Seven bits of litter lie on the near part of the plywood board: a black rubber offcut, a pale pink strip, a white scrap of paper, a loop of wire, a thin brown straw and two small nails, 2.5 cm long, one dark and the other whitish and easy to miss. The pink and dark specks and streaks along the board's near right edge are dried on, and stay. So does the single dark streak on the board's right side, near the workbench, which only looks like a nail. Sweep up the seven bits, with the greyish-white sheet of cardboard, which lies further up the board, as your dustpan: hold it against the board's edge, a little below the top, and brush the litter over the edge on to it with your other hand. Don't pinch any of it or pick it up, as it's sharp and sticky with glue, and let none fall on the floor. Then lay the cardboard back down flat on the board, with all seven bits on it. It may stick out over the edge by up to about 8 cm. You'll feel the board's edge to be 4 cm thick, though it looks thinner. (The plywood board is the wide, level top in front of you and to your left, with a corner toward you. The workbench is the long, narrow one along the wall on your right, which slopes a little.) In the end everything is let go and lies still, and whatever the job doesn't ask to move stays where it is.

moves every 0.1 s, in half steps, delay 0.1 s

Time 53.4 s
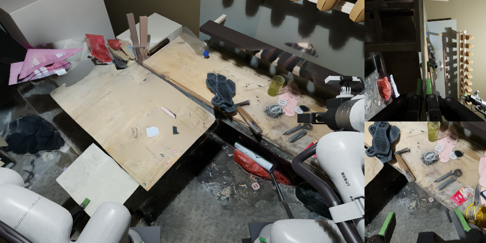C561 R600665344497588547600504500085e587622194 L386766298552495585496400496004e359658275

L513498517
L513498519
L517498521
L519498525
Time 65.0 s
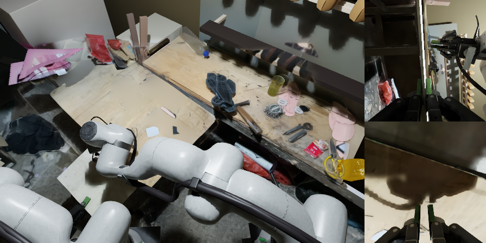C561 R420757362506596526405498532011e517656291 L385767300550495587497400496004e359659275

R494502528502488498500 L527492517
R495502528502488498500 L527492517
R495502528502490498500 L527492517
R495504526500490500500 L527492517
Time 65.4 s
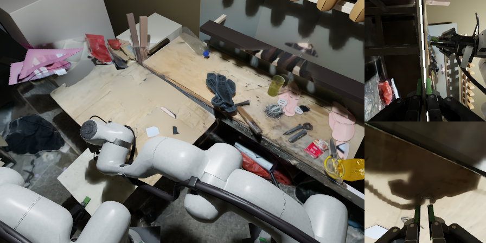C561 R419757366506596529403498526011e516659292 L385767300550495587497400496004e359659275

R497502518 L527492517
R499504514 L527492517
R497504510 L527492517
R496506508 L527492517
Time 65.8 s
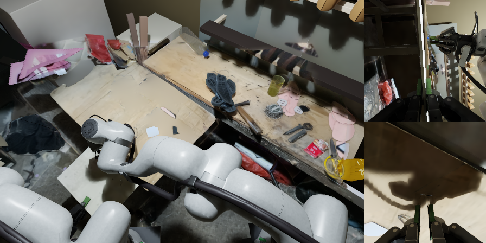C561 R419757367506596529403499523011e516661293 L385767300550495587497400496004e359659275

R500500500500500500500 L527492517
R500500500 L527492517
L527492517
L527492517
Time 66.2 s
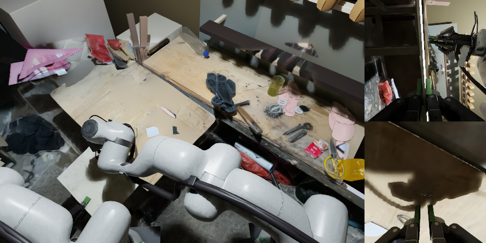C561 R419758368506595530403499523011e516662293 L385767300550495587497400496004e359659275

L527492517
L527492517
L527492517
L527492517
L527492517
L527492517
L527492517
L527492517
R498506500 L527492517
R498516504 L527492517
R496524506498502502500 L527492517
R495534510 L527492517
R495538510 L527492517
R493538510 L527492517
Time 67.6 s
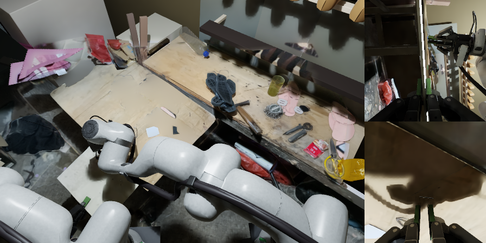C561 R419760368506595529403499523011e516663293 L385767300550495587497400496004e359659275

R492532500 L527492517
R494524492496504502500e498524502 L527492517
R493526484 L527492517
R495528478 L527492517
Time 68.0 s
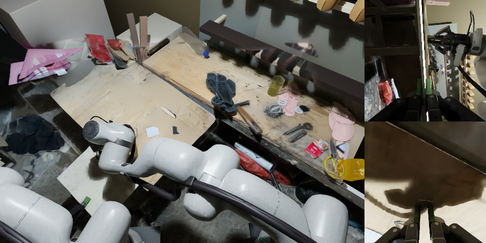C561 R419761369506595529403499523011e516665293 L385767300550495587497400496004e359659275

R494528464494504500500 L527492517
R495528452492504500500 L527492517
R495530440490504501500 L527492517
R494530432490504501500 L527492517
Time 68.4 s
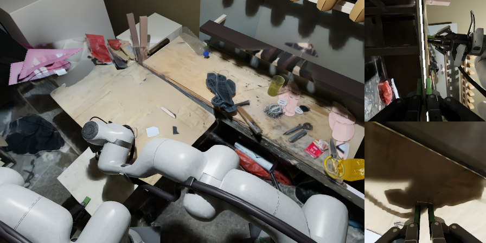C561 R417761366506596529403499523011e516665293 L385767300550495587497400496004e359659275

R496534428488504501500 L527492517
R496536416486504501500e495478482 L527492517
R495534408486504501500 L527492517
R495536398484504501500e495468476 L527492517
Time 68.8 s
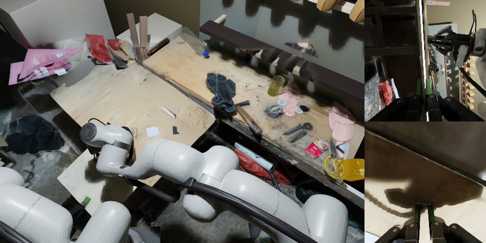C561 R416761365505596528403499523011e515665292 L385767300550495587497400496004e359659275

R492536390482504501500 L527492517
R498534396484504501500 L527492517
R505534408484504499500 L527492517
R510534415484504499500 L527492517
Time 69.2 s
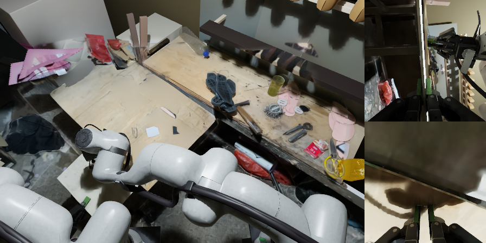C561 R412761354504597524403498523011e514663290 L385767300550495587497400496004e359659275

R510530417484504499500 L527492517
R510534419484504501500 L527492517
R510532417486504499500 L527492517
R510532419486504499500 L527492517
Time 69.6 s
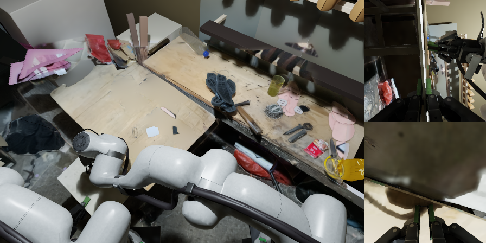C561 R411761347504598521403499523011e514661288 L385767300550495587497400496004e359659275

R510534419486504501500 L527492517
R510534419486504501500 L527492517
R513510435488504501500 L527492517
R515484445490504501500e509448487 L527492517
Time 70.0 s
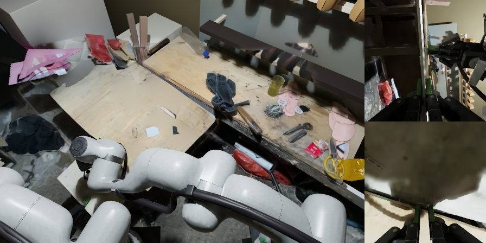C561 R410762343504598519403499523011e514659287 L385767300550495587497400496004e359659275

R515460447490504501500 L527492517
R516430461494504500500 L527492517
R519438475494504500500 L527492517
R523460479494504498500 L527492517
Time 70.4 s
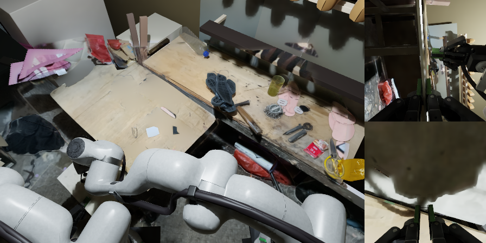C561 R409755338502599517403498523011e514655286 L385767300550495587497400496004e359659275

R525488483496504498500 L527492517
R523506485496504496500 L527492517
R500500500500500500500 L527492517
R500500500 L527492517
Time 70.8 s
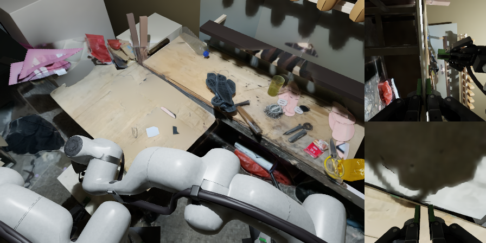C561 R410754337503599516403499523011e515653285 L385767300550495587497400496004e359659275

L527492517
L527492517
L527492517
L527492517
L527492517
L527492517
L527492517
L527492517
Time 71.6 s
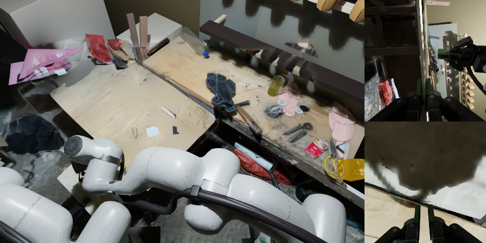C561 R409754337503599517403499523011e515653285 L385767300550495587497400496004e359659275

L527492517
L527492517
L527492517
L527492517
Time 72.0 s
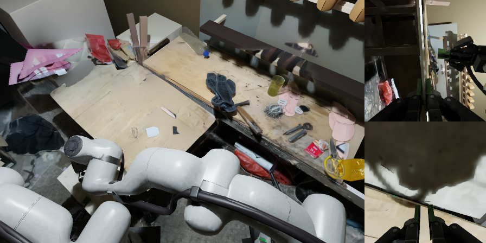C561 R409754337503599517403498523011e515653285 L385767300550495587497400496004e359659275

L527492517
L527492517
L527492517
L527492517
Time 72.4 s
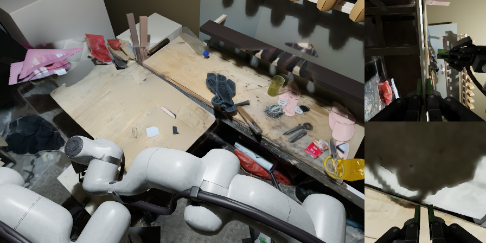C561 R409754337503599517403499523011e515653285 L385767300550495587497400496004e359659275

L527492517
R515496525502504498524 L527492517
R527496551504508498524 L527492517
R540498574506510498521 L527492517
R547500586504512498512 L527492517
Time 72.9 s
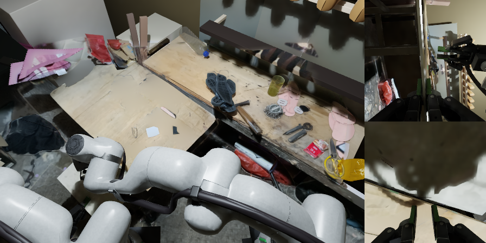C561 R412753343504598519403499525032e515653286 L385767300550495587497400496004e359659275

R547500590504514498500 L527492517
R533502562502510500500 L527492517
R531502560502508500500 L527492517
R531502562504508500500 L527492517
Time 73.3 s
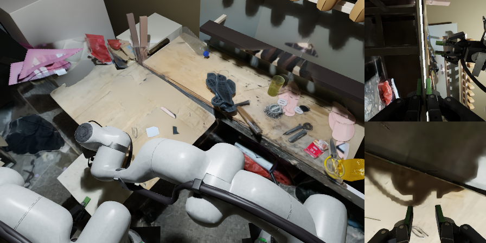C561 R419753355506598521405499531035e517652290 L385767300550495587497400496004e359659275

R536502574504510498500 L527492517
R527502559504508500500 L527492517
R527504563504508500500 L527492517
R528504569504508500500 L527492517
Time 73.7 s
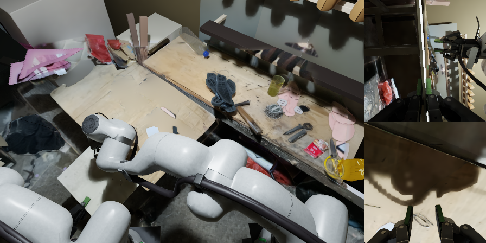C561 R424753364508597523407499536035e519652293 L385767300550495587497400496004e359659275

R532506580506508500500 L527492517
R521506565504506500500 L527492517
R522512569504506500500 L527492517
R518516569504506500500 L527492517
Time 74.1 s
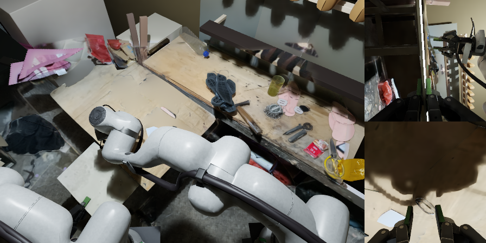C561 R430752374509597524408499540035e520653296 L385767300550495587497400496004e359659275

R516520571504506500500 L527492517
R512522567504504500500 L527492517
R505520552 L527492517
R500520544502502500500 L527492517
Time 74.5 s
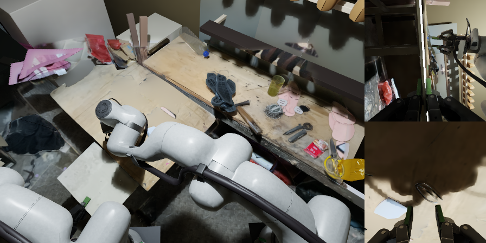C561 R435753382511596525410499543035e521655298 L385767300550495587497400496004e359659275

R498518536 L527492517
R498518534502502500500 L527492517
R498518532 L527492517
R498518530 L527492517
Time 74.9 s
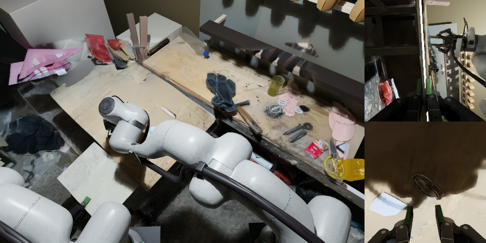C561 R436755386511596526410498544035e522657300 L385767300550495587497400496004e359659275

R498518530 L527492517
R499518528502502498500 L527492517
R499518528 L527492517
R497516522 L527492517
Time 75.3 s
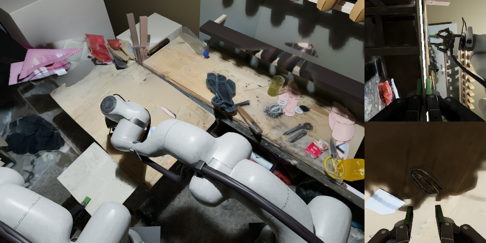C561 R437756389511596527410498544035e522659301 L385767300550495587497400496004e359659275

R495514516 L527492517
R495510512 L527492517
R497510510 L527492517
R496510508 L527492517
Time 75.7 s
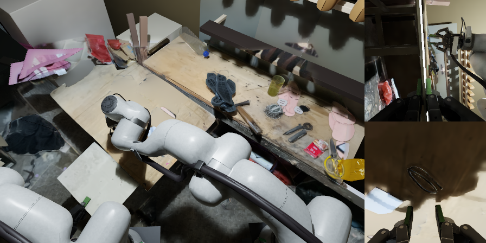C561 R437756390511596527410497544035e522661302 L385767300550495587497400496004e359659275

R496510508 L527492517
R493506510 L527492517
R485494513 L527492517
R481482513 L527492517
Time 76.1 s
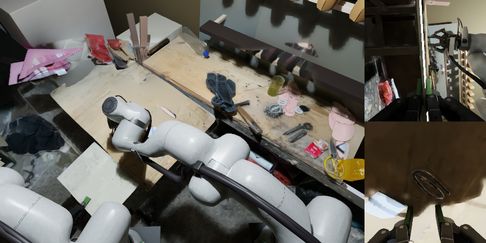C561 R439760390514596526411501545035e522663302 L385767300550495587497400496004e359659275

R481474511502498506500 L527492517
R486476505 L527492517
R492484500 L527492517
R500494498 L527492517
